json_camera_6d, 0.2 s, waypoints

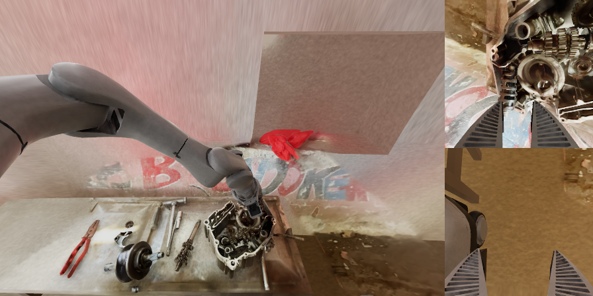R 433 651 544, 0 76 65, 100 0 0, 119. L 125 224 690, 27 50 82, -91 40 6, 50. Base. Camera 721, 0 -84 -54
{"right": {"position": [0.433, 0.651, 0.544], "rotation": [0.006, -0.653, 0.758, 1.000, 0.005, -0.003], "gripper": 0.119}, "left": {"position": [0.125, 0.224, 0.690], "rotation": [0.303, 0.766, -0.567, -0.913, 0.403, 0.056], "gripper": 0.050}, "base": [0.000, 0.000, 0.000]}

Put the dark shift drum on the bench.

{"right": {"position": [0.433, 0.651, 0.544], "rotation": [0.006, -0.652, 0.758, 1.000, 0.004, -0.004], "gripper": 0.119}, "left": {"position": [0.140, 0.221, 0.699], "rotation": [0.251, 0.813, -0.526, -0.910, 0.383, 0.158], "gripper": 0.056}, "base": [0.000, 0.000, 0.000]}
